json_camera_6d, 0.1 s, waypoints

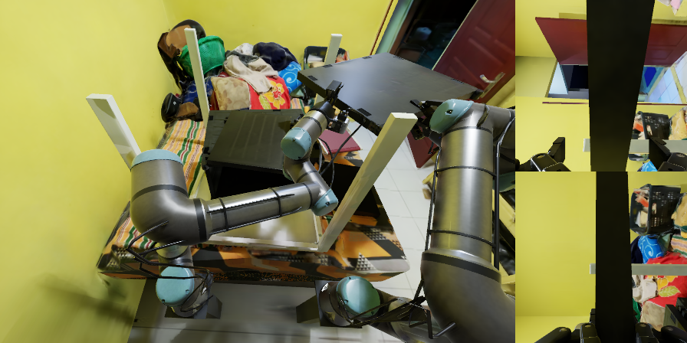R 509 -211 648, -27 -74 61, -2 64 77, 32. L 276 -261 688, 58 -63 52, 2 65 76, 87. Camera 974, 2 -64 -77
{"right": {"position": [0.509, -0.211, 0.648], "rotation": [0.963, -0.198, 0.185, -0.017, 0.637, 0.771], "gripper": 0.032}, "left": {"position": [0.276, -0.261, 0.688], "rotation": [0.817, 0.428, -0.386, 0.018, 0.650, 0.760], "gripper": 0.087}}

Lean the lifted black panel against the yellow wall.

{"right": {"position": [0.508, -0.211, 0.648], "rotation": [0.964, -0.190, 0.184, -0.022, 0.636, 0.771], "gripper": 0.000}, "left": {"position": [0.278, -0.265, 0.692], "rotation": [0.816, 0.427, -0.388, 0.020, 0.651, 0.759], "gripper": 0.087}}
